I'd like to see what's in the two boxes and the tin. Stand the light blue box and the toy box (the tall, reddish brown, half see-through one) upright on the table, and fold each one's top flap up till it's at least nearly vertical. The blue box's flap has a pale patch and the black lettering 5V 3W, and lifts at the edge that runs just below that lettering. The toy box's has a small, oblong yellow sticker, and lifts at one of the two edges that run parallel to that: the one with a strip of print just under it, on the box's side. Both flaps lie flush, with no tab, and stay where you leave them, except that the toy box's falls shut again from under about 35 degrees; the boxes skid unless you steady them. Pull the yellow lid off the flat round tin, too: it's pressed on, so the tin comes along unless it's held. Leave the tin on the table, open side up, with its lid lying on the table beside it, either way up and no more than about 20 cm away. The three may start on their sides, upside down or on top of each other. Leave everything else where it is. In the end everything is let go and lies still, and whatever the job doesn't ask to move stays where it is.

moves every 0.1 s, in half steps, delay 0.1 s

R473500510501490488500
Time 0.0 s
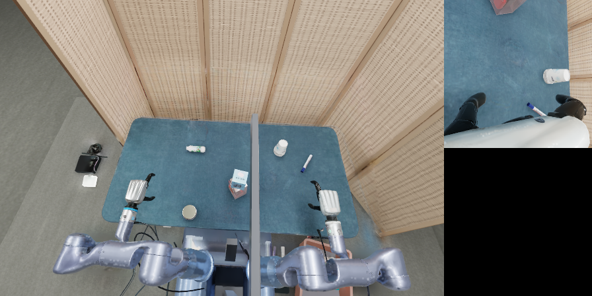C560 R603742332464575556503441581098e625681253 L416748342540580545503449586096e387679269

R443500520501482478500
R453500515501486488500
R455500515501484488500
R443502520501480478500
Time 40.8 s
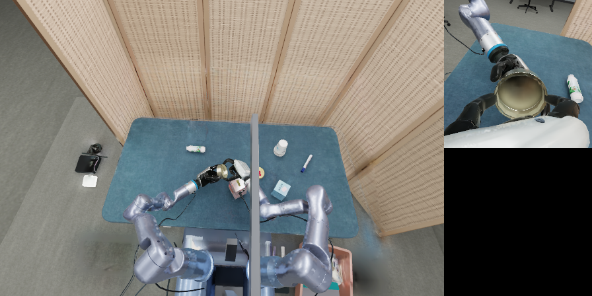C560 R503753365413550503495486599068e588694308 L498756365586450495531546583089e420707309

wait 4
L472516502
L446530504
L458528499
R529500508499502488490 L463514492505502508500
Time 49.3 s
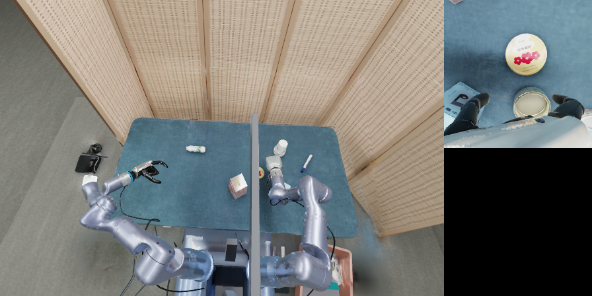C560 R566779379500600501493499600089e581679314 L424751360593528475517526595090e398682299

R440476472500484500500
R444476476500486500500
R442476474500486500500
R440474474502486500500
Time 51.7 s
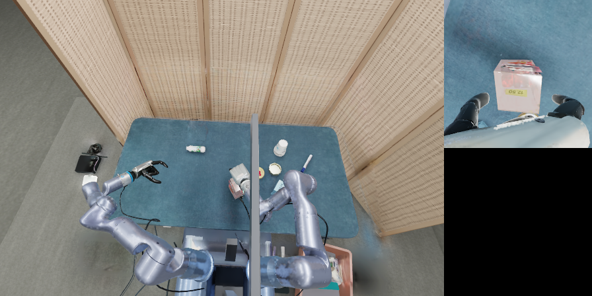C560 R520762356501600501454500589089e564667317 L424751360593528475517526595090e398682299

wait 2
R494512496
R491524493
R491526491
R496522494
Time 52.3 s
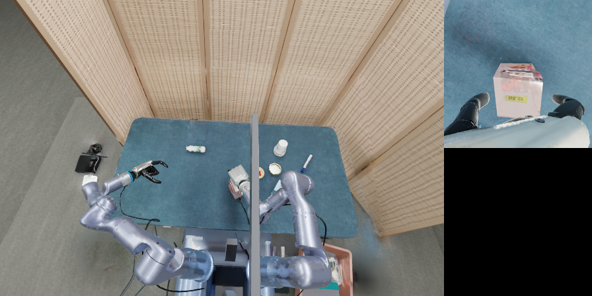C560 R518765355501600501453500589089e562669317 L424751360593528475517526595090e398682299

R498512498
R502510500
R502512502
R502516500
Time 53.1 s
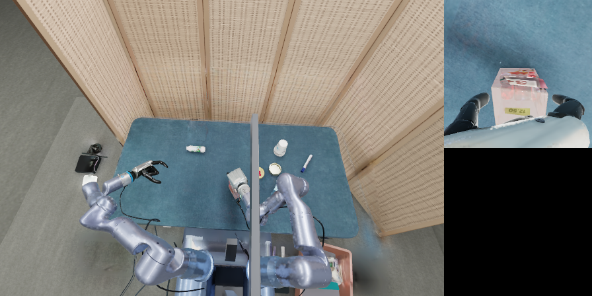C560 R517770354501600501454500589083e561675317 L424751360593528475517526595090e398682299

R504500502500502500481
R502500502500500500481
R502500502500500500481
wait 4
R502492502495500514490
R504486502490500529490
R510484501488500533490
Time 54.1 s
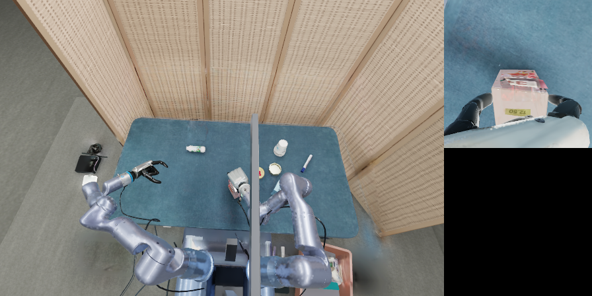C560 R517769355493600498454499589077e565674317 L424751360593528475517526595090e398682299

R510484501488500531490
R512486501488500531490
R512486501488500531490
R514486503488502531490
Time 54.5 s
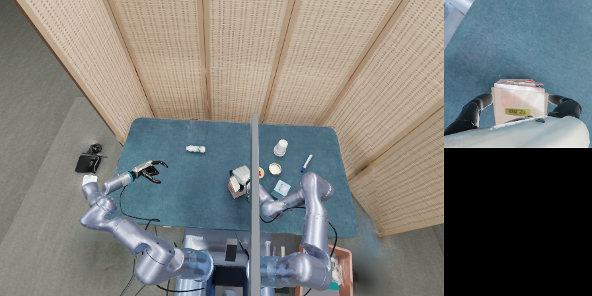C560 R518766355469595490455495589077e582673314 L424751360593528475517526595091e398682299

R514488503488502531490
R516488503488500531490
R518490505488500531490
R518490507488500531490
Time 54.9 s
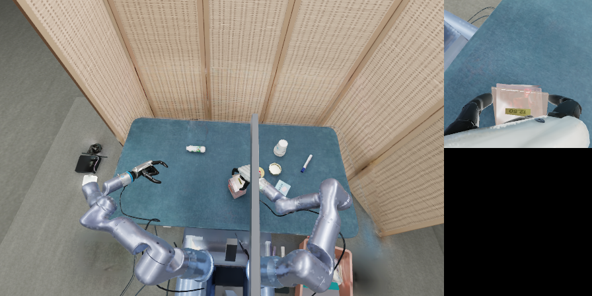C560 R520762355447583482457492590077e596676307 L424751360593528475517526595091e398682299

R518492507490500531490
R521494509490500529490
R519494509490500529490
R519496509492500529490
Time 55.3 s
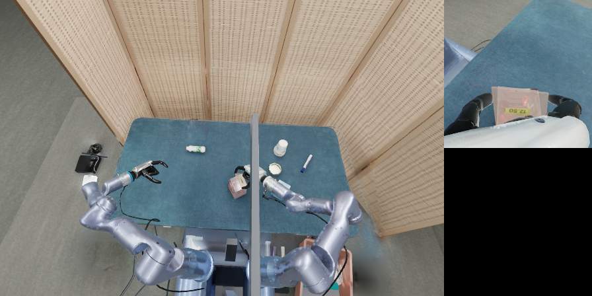C560 R523760356428565474459491591077e606683298 L424751360593528475517526595091e398682299

R519496509492500529490
R518498507494498528490
R516498507494498528490
R514500505492498529490
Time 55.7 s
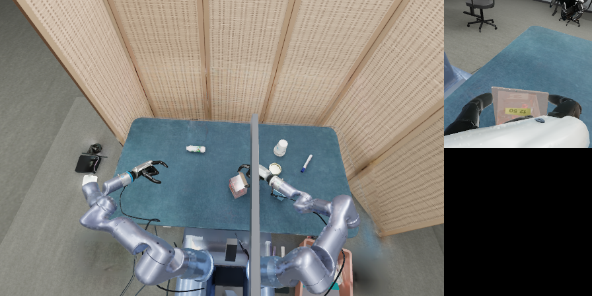C560 R527758358415543470462489592077e606689297 L424751360593528475517526595091e398682299

R514502505492498529490
R508502501497498516490
R506504502497498514490
R510504503493498520490
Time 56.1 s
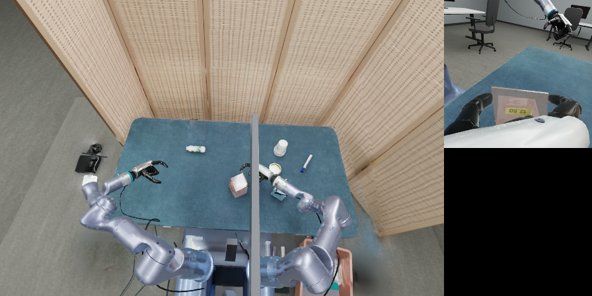C560 R529757359409525468464488593077e602697297 L424751360593528475517526595091e398682299

R506504502495498518490
R508506501495500518490
R510506501493500522490
R508506499495498518490
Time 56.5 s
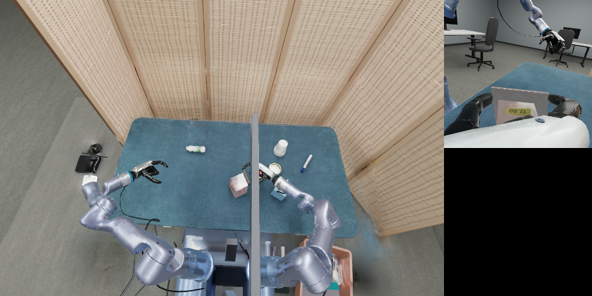C560 R532757360406508467466488593077e597705297 L424751360593528475517526595091e398682299

R500506498498498506490
R496506496
R498506498
R498506498
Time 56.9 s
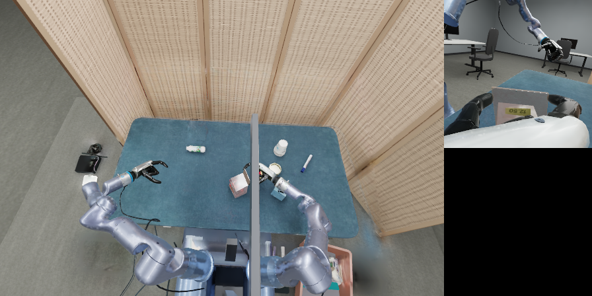C560 R533757360406502467467487593077e592712296 L424751360593528475517526595091e398682299

R498506498
R498506498
R498506498
R498506498
R498506498500500500525
R498506498500500500525
R498506498500500498513
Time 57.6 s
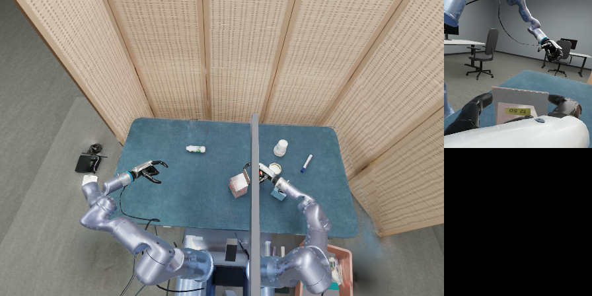C560 R533757360406502467467487593083e591712296 L424751360593528475517526595091e398682299

R500498500500500500505
R500496502
hold
hold
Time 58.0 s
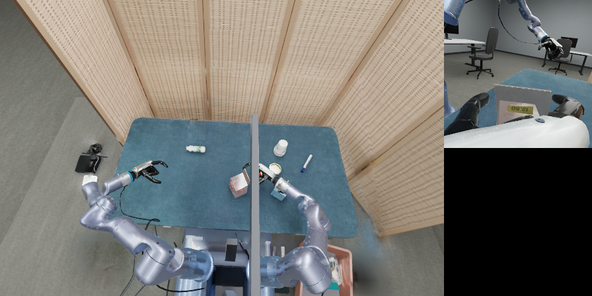C560 R533758360406503467467488593089e592711296 L424751360593528475517526595091e398682299

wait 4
R514474503500500498500
R529450508500502496500
R539462509499510484500
R536488502494514474500
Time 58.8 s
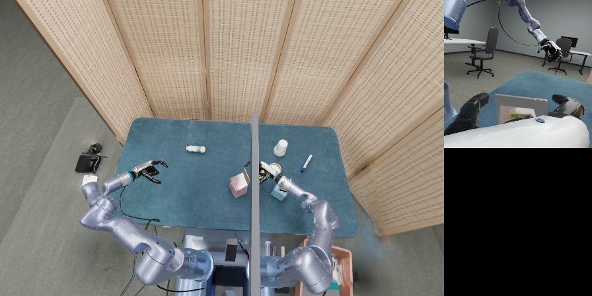C560 R535752361405506468467488594089e598703296 L424751360593528475517526595091e398682299

R534504494490516473500
R536508496492518470500
R534512494490518469500
R534512494490518469500
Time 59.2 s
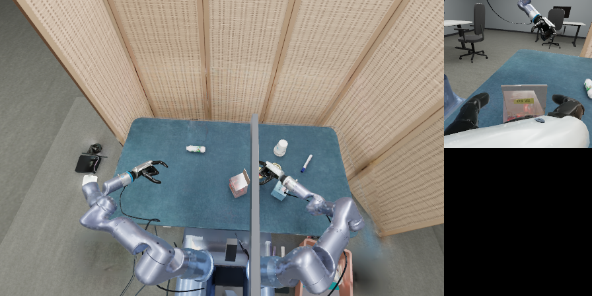C560 R542753360406526478477497597089e609687293 L424751360593528475517526595091e398682299

R532510494490518469500
R532510492490520471500
R530510492490520471500
R529510490490518473500
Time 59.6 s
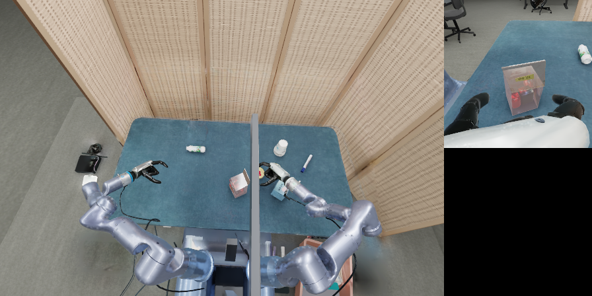C560 R549756360414549489490506599089e614676289 L424751360593528475517526595091e398682299

R525508490490518473500
R528510492492518470500
R528510492492518470500
R530512494494518468500
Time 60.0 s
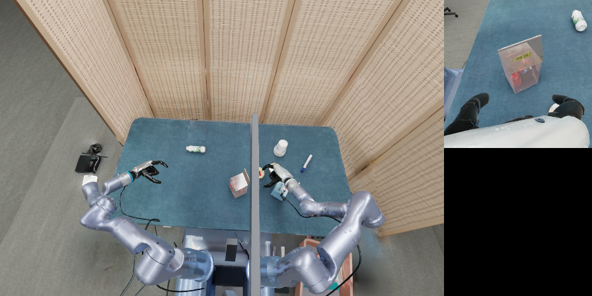C560 R555759358425566496505512599089e609666294 L424751360593528475517526595091e398682299

R530512494494518466500
R528512494494516466500
R526512494494516468500
R526512494494516468500
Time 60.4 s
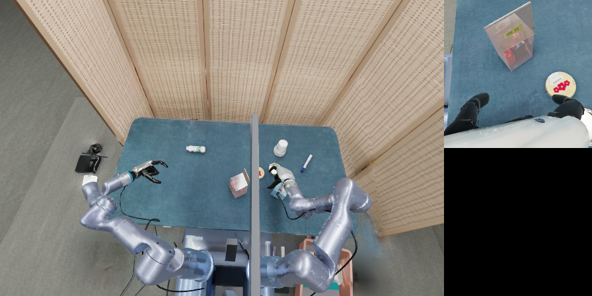C560 R562762357443582501522513597089e598660303 L424751360593528475517526595091e398682299

R526512494494516468500
R526512494494516468500
R528514496494516466500
R528514498494516466500
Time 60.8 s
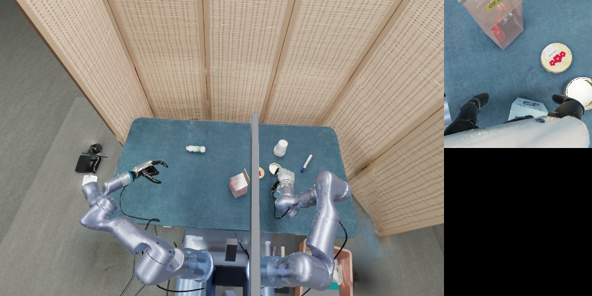C560 R568765356464593503537511592089e585660311 L424751360593528475517526595091e398682299

R512508501497508480500
R508506501499508484500
R518506499499510480500
R514508499497510480500
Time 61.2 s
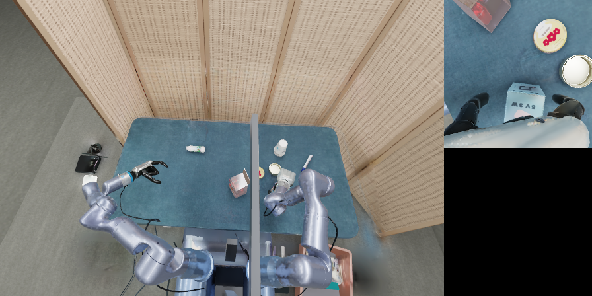C560 R573767355481598502546507589089e575663315 L424751360593528475517526595091e398682299

R508504501497506488500
R504502502499504492500
R512504501499506488500
R512506499497506486500
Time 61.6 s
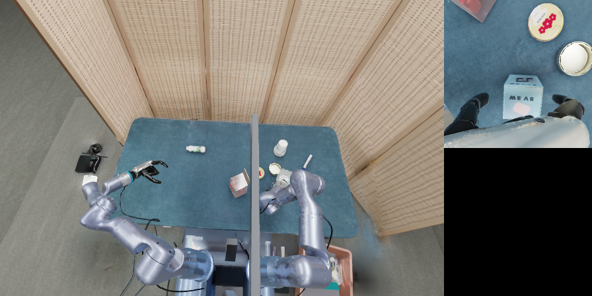C560 R575768355491600501551504586089e569666316 L424751360593528475517526595091e398682299

R510506499497506486500
R508506501499506488500
R502504502500504494500
hold
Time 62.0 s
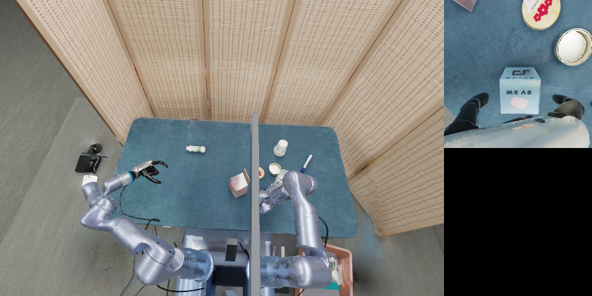C560 R577769355500600499555501584089e565669317 L424751360593528475517526595091e398682299

hold
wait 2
R500512500
R500524500
R500526498
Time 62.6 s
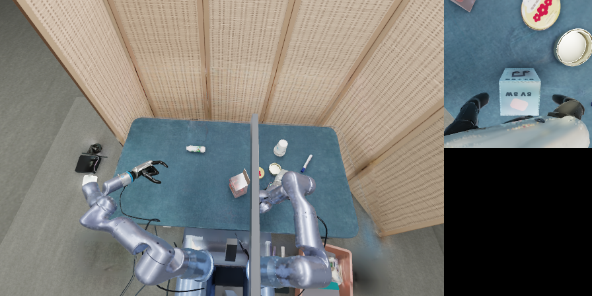C560 R577770355500600500555500584089e564671317 L424751360593528475517526595091e398682299

R502522498
R502518500
R502516500
R502516500
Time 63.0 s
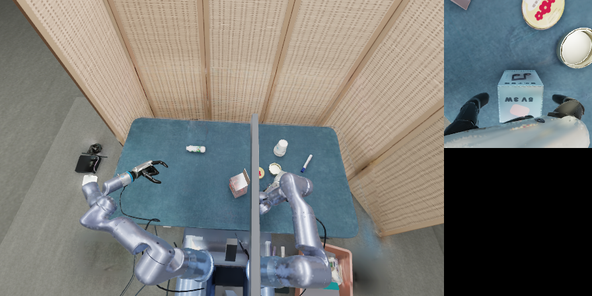C560 R577774355500600500555500584089e564675317 L424751360593528475517526595091e398682299

R502516498
R504516498
R502510500
R502504500
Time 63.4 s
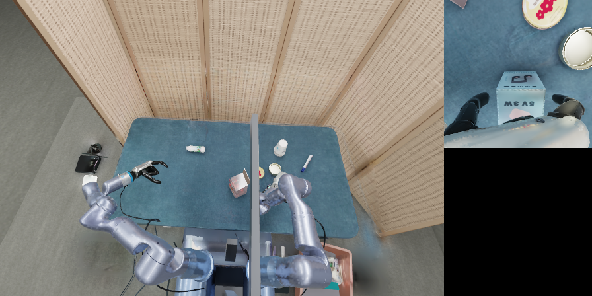C560 R577777355500600499555500584089e563677317 L424751360593528475517526595091e398682299

hold
hold
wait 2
R502502500500500500460
R502504500500500500460
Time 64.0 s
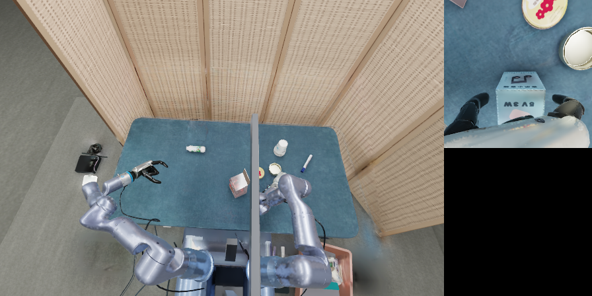C560 R577777355500600499555500584081e563677317 L424751360593528475517526595091e398682299

R502504500500500500484
R500502498500500500489
R500502498500500500489
R500502498500500500489
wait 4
R502496498509500513490
R504488496518500527490
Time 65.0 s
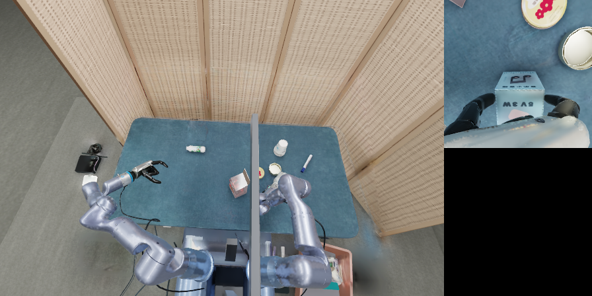C560 R577777355498600501555500584070e565677317 L424751360593528475517526595091e398682299

R508484493518500529490
R510484493518500529490
R510490493509500515490
R508496495
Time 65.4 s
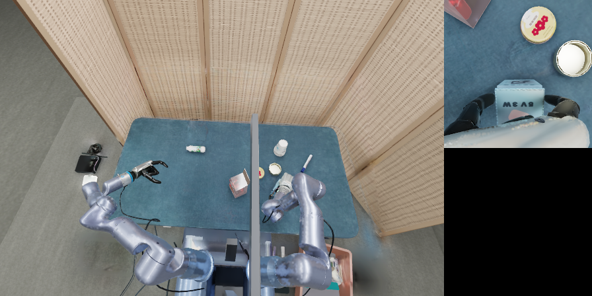C560 R577774354478597514555500583070e574675316 L424751360593528475517526595091e398682299

hold
hold
hold
R504492500509500513490
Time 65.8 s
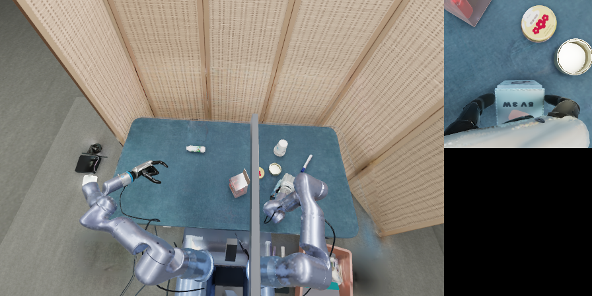C560 R578774354478596514555500584070e577675315 L424751360593528475517526595091e398682299

R508486497518500527490
R515486489520500529490
R517486489518500527490
R517488489518500527490
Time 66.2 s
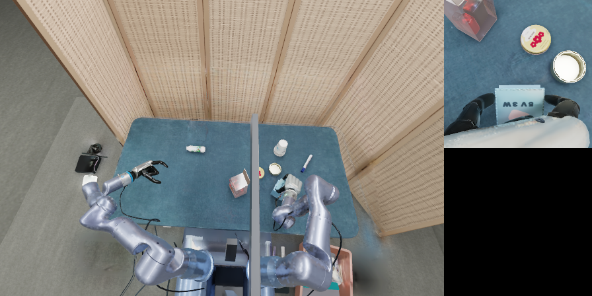C560 R578771354460588526555500584070e586675312 L424751360593528475517526595091e398682299

R519488489520500529490
R519490487520500529490
R521492487518502527490
R521494489518502527490
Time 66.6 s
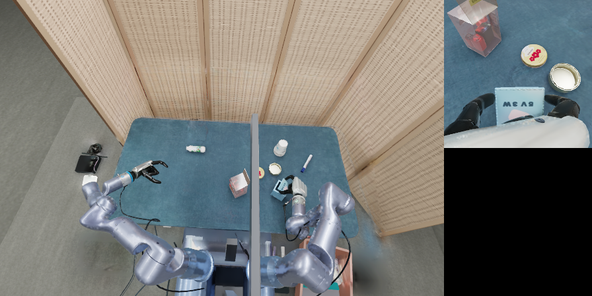C560 R580769352442572537554500584070e599679305 L424751360593528475517526595091e398682299

R521494489520500529490
R521494489520500529490
R521498487518500527490
R519500487520500527490
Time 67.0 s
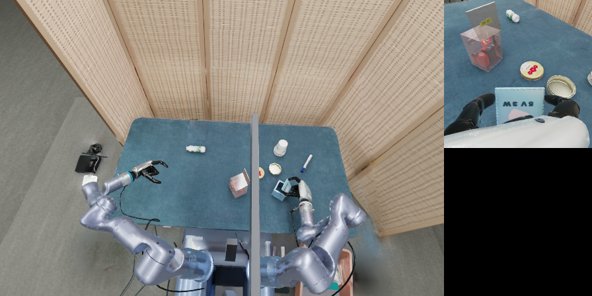C560 R584766350428551547555500584070e608685296 L424751360593528475517526595091e398682299

R519502487520500529490
R517502487520500529490
R517504487518500527490
R515504489518500525490
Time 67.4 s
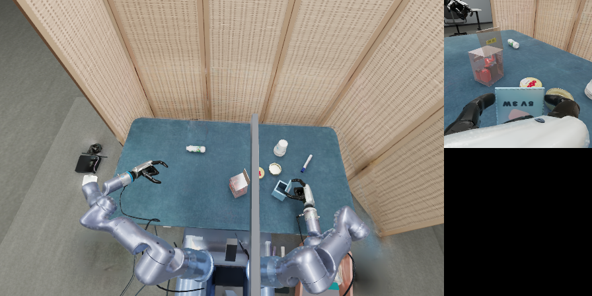C560 R587766348419526553555500584070e612694287 L424751360593528475517526595091e398682299

R513504489518500523490
R510502493513500517490
R508504493513500517490
R510504493515500521490
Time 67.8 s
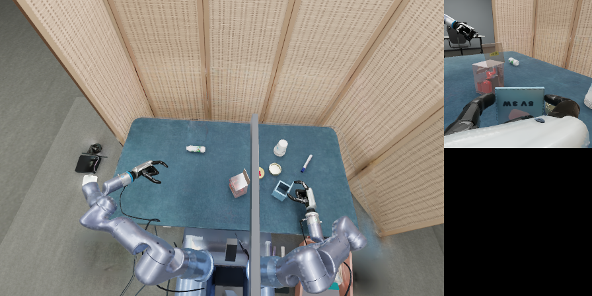C560 R590766347417507555555500584070e612702280 L424751360593528475517526595091e398682299

R508504493513500517490
R504504496507500508490
hold
hold
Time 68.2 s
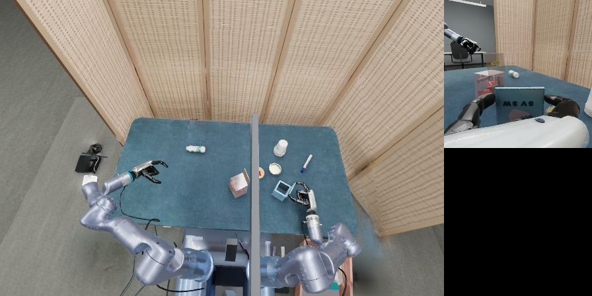C560 R591766346416494555555500584070e610708276 L424751360593528475517526595091e398682299

hold
hold
R500502500498500500533
R500502500498500500533
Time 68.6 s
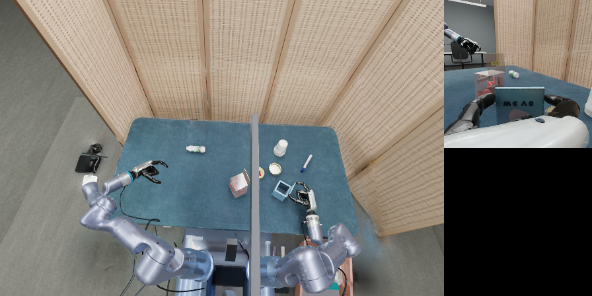C560 R591766346416494555555500584072e610709276 L424751360593528475517526595091e398682299

R500502500500500500517
R500500500500500500505
hold
hold
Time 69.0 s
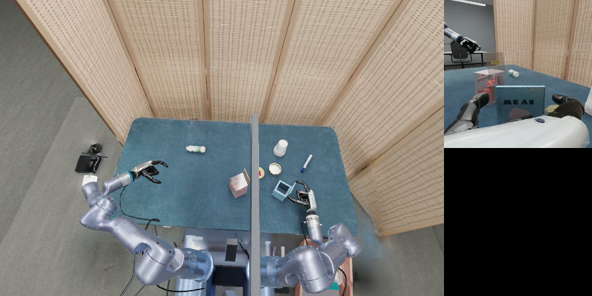C560 R591767346417495555555500584089e610708276 L424751360593528475517526595091e398682299

hold
R521494487
R544488471
R556472464
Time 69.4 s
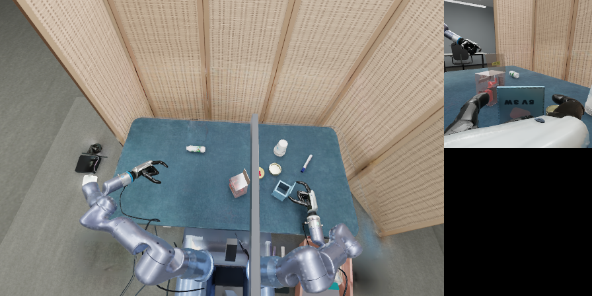C560 R593766344417494555555501584089e612707275 L424751360593528475517526595091e398682299

R550456467
R546440469
R544432469
R527456482
